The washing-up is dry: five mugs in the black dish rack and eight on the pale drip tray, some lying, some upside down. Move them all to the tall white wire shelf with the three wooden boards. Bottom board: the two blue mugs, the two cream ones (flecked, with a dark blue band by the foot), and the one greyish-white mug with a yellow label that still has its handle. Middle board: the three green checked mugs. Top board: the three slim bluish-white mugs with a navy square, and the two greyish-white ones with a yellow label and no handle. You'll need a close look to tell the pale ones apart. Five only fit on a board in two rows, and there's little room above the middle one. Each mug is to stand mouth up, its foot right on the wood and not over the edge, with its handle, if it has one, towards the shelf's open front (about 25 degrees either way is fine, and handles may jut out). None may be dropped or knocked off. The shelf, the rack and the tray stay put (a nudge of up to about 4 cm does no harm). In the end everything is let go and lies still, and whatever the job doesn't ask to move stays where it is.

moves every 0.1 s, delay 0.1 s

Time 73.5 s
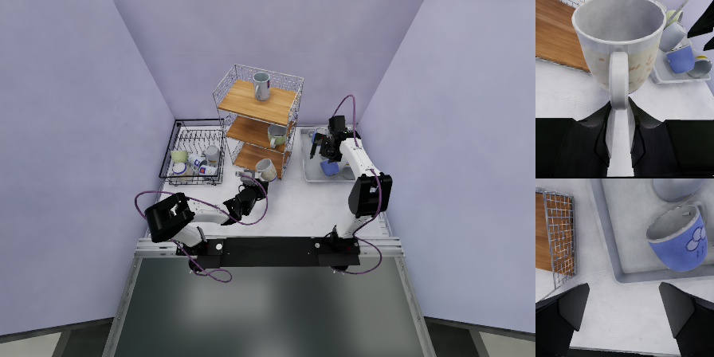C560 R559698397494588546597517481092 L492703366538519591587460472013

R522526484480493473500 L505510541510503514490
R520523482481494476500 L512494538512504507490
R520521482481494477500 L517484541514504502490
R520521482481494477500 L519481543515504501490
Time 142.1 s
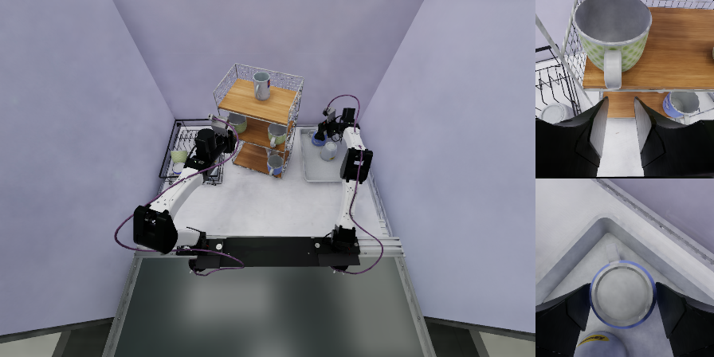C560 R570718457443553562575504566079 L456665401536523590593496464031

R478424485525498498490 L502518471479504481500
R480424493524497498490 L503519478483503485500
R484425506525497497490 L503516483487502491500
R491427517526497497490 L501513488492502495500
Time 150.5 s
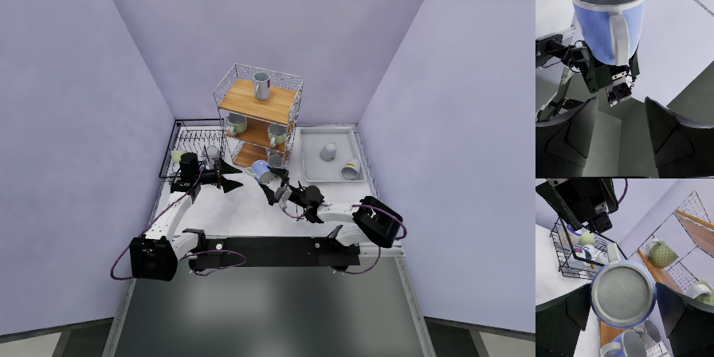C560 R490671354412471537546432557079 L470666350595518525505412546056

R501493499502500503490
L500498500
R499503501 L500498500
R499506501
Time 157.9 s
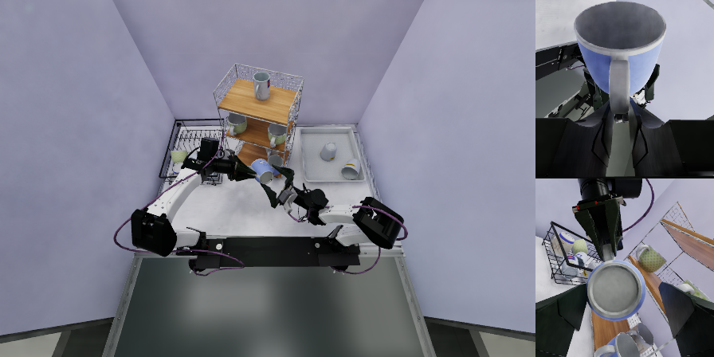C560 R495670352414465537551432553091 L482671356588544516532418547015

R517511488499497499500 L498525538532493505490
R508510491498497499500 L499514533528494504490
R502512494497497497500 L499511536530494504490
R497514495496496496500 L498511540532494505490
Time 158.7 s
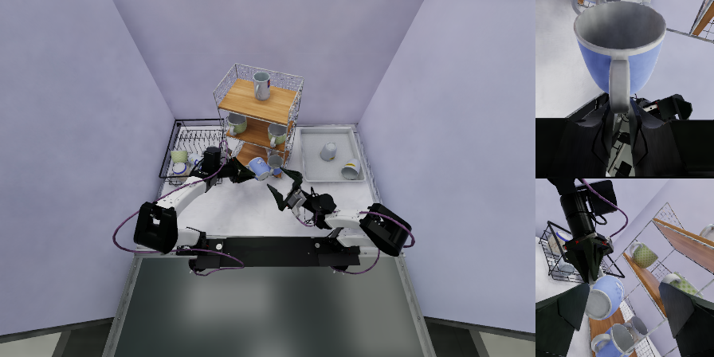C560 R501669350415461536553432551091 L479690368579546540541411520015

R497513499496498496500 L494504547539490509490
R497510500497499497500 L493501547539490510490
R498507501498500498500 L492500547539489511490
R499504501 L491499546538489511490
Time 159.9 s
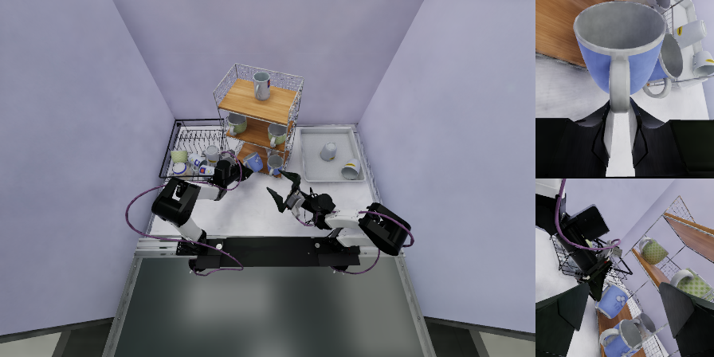C560 R500673349413466536549433555091 L472716391551536578578441476015

L493483550533486518490
L494478554533486518490
L496478557532485519490
L495481555530484520490
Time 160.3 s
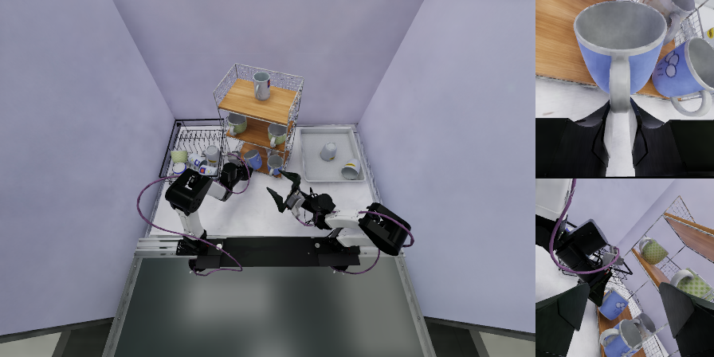C560 R500673349413466536549433555091 L472721398542531585588461472015

L494479543524486514490
L493481539522487512490
L493482535519487510490
L496483535519488509490
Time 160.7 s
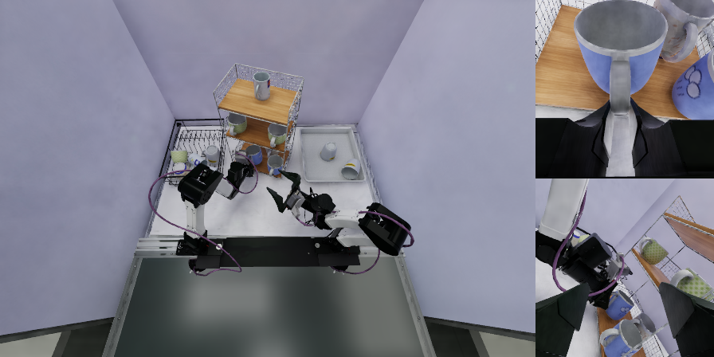C560 R500673349413466536549433555091 L473723406533524591594481471015

L496484533517488508490
L495484528515489507490
L495484524514490505490
L496484522513491504490
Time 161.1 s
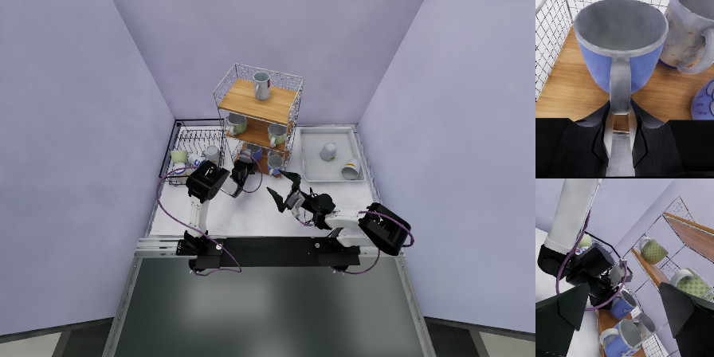C560 R500673349413466536549433555091 L473725413526520595597494475015

L495483519511492501490
L496485518510492501490
L497486517510493500490
L498488517510493501490
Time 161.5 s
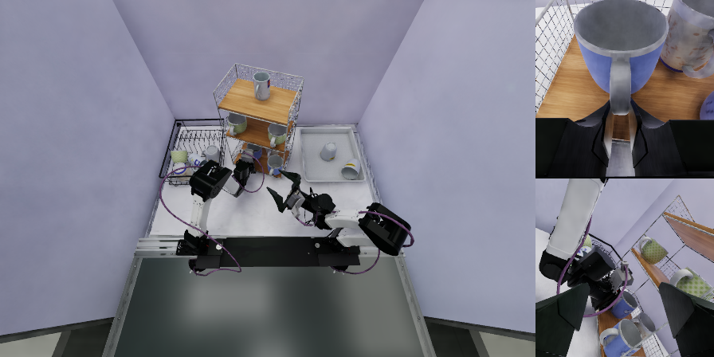C560 R500673349413466536549433555091 L473726415523517596597499476015

L497487515509493500490
L496486513508493499490
L496486511507494498490
L495486511507494498490
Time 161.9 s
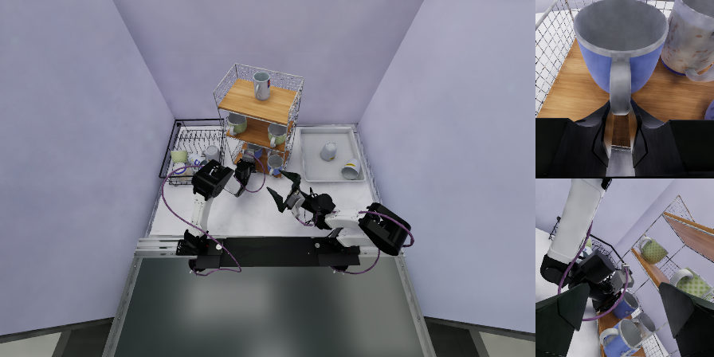C560 R500673349413466536549433555091 L474726416522516596597501477015

L496486511507494498490
L496486511507494498490
L496486510506495498490
L497486508506496498490
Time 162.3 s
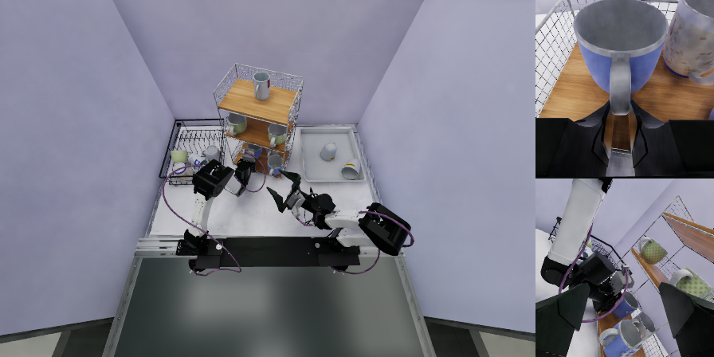C560 R500672349413466536549433555091 L473726418519514597598502480015

L499486505505497498490
L502487504505499497490
L502488503504500497490
L503491502503501498490
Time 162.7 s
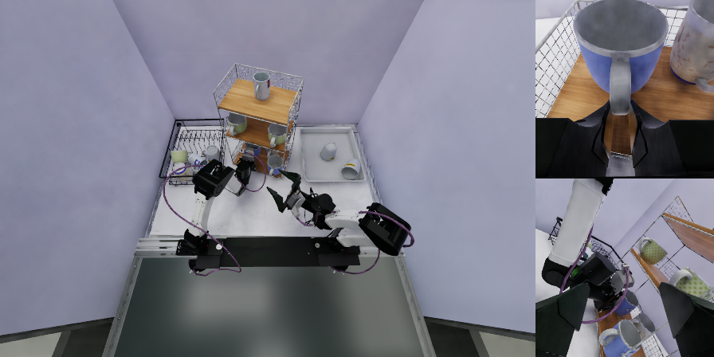C560 R500672349413466536550433555091 L472724419516511598599502483015

L503495501
L502497500
L502499500
hold
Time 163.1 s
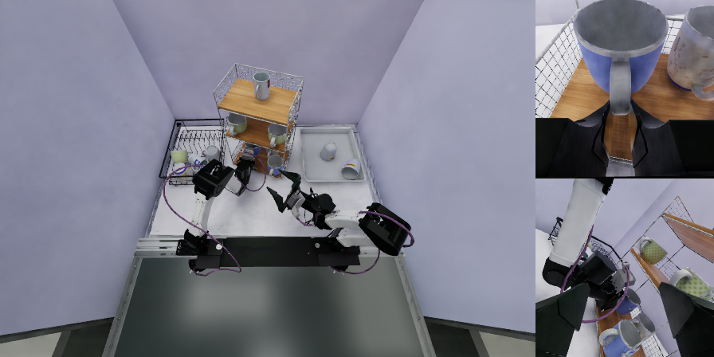C560 R500672349413466536550433555091 L472723419516509598599502483015

hold
L503501503497502500490
L505502508495503500490
L506501513494503500490
L507501515494504499490
L502503511495502499490
L498507511495501499490
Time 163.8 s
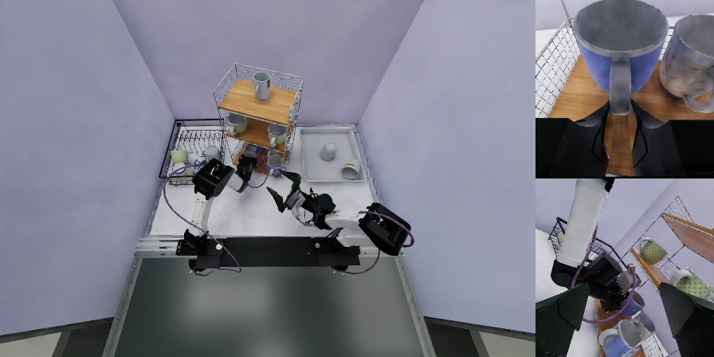C560 R500672349413466536550433555091 L476721423520510597598501480015

L496510511496500500490
L497512512496499500490
L497514511496499500490
L496519506495499500490
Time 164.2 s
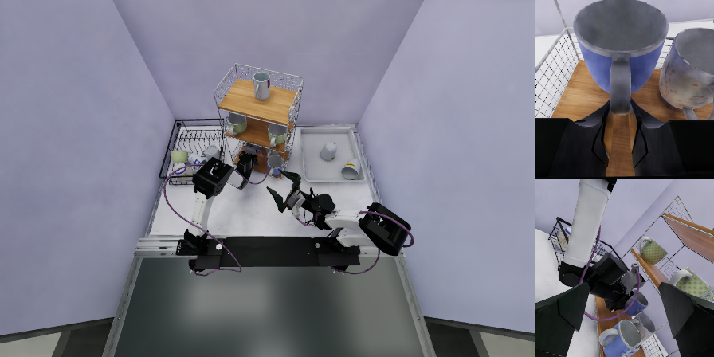C560 R500672349413466536550433555091 L477720427520509597598501479015

L494521503495499500490
L493522501495499500490
L493520501496499500490
L494514502497499499490
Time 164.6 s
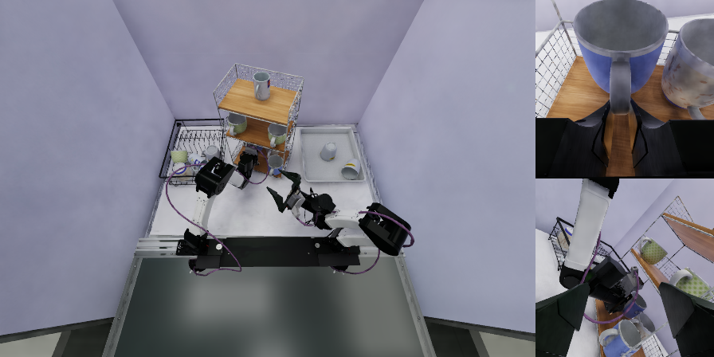C560 R500672349413466536550433555091 L477724427520512597598501479015

L495509502
L495505503
L495504503
L495504503
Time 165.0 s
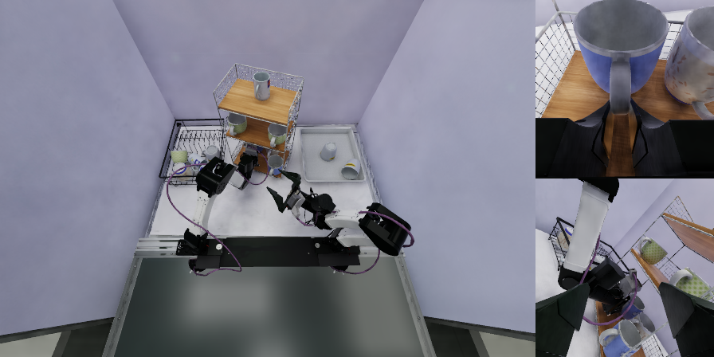C560 R500672349413466536550433555091 L476725427520513597598501479015

L495504502
L495504502
L497504501
L499503500
hold
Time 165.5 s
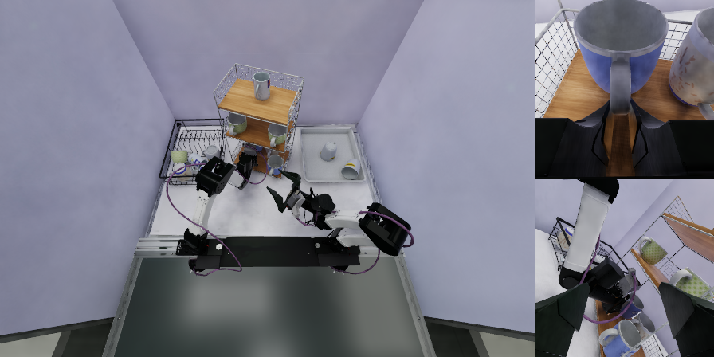C560 R500672349413466536550433555091 L475726428520513597598500480015

hold
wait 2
L501499500500500501514
L501499500500500501514
L501499500500500501513
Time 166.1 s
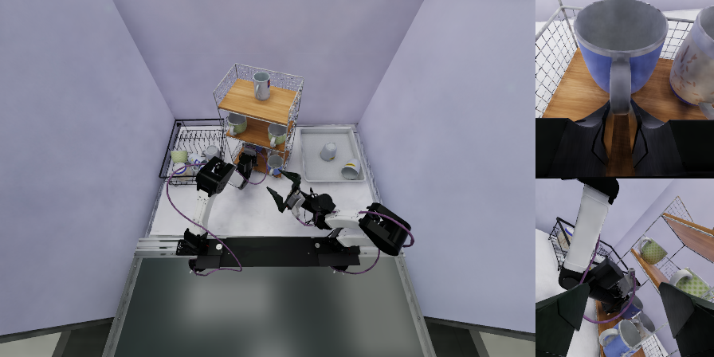C560 R500672349413466536550433555091 L476724429520510597598499480027

L499508496497501502500
L498515494494501503500
L497515494494500504500
L497515494494500504500
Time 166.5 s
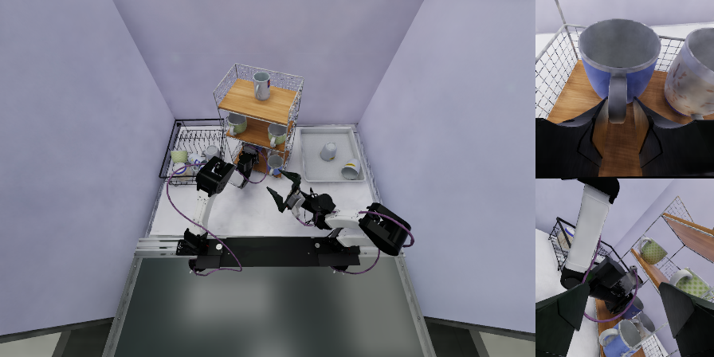C560 R500672349413466536550433555091 L476723429520508598598498480028

L494513482495500503500
L492510471497500502500
L489504459498502504500
L491488458501504504500
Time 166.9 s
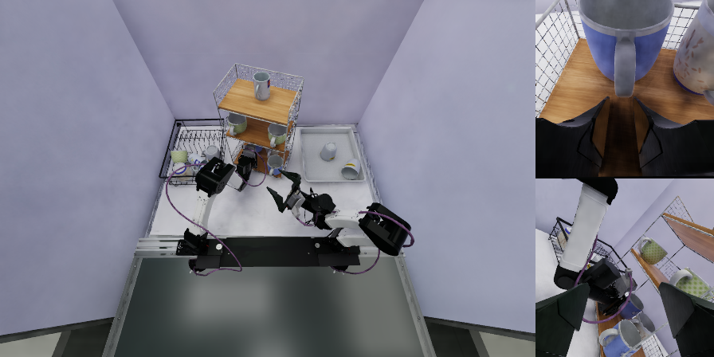C560 R500672349413466536550433555091 L472729422519516597598500480028

L491485457500505505500
L491478459499507507500
L491472462499508509500
L493470466498508509500
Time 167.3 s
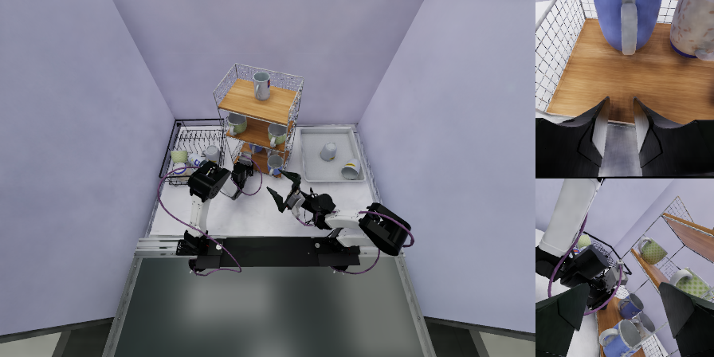C560 R500672349413466536550433555091 L468725409522521595597505476028

L492468467496509510500
L489472466493510512500
L484475467491511514540
L481477470490512514540
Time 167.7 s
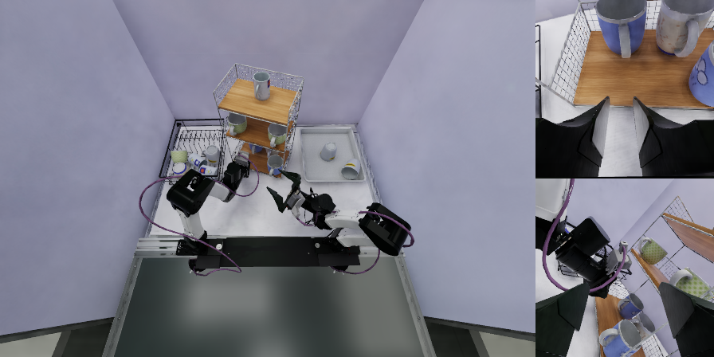C560 R500672349413466536550433555091 L466712401528522593595510469033

L474482479488513514540
L468490483486513514526
L465494489484515514521
L466490494485516512510
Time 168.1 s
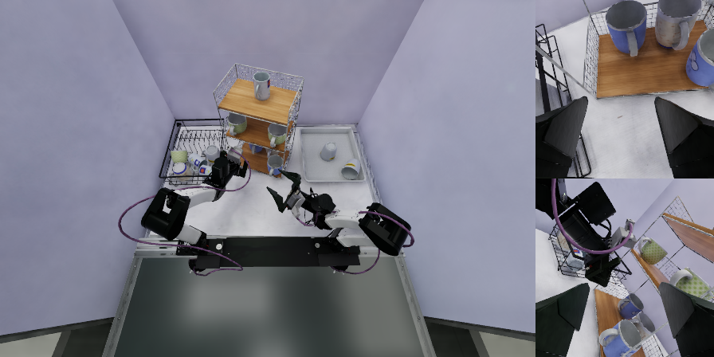C560 R500672349413466536550433555091 L457701396534530589590517460086

L466489498485517510500
L465491498485518509500
L474498496487516507500
L475500496487517506500
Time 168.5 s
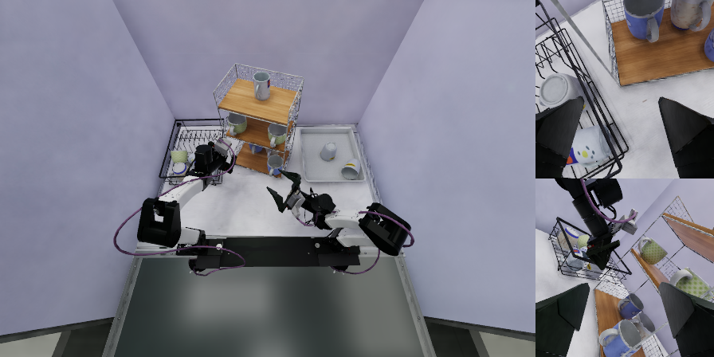C560 R500672349413466536550433555091 L442694398539543581584519450091

L475502497487517505500
L476502499488515504500
L472503503488514503500
L472507502487516503500
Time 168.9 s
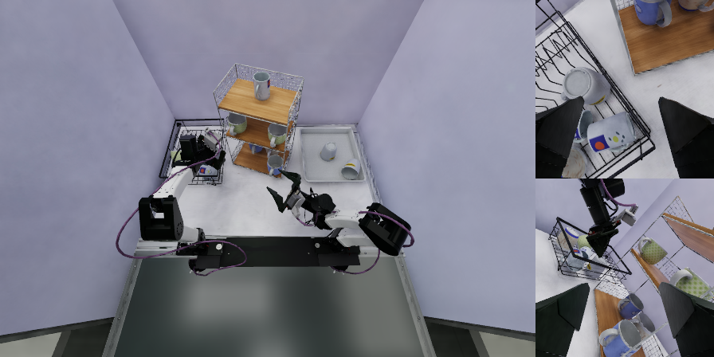C560 R500672349413466536550433555091 L433692400543551575579519442091

L478508502488514502500
L476514506488515501500
L479521506487516500500
L480521509488516499500
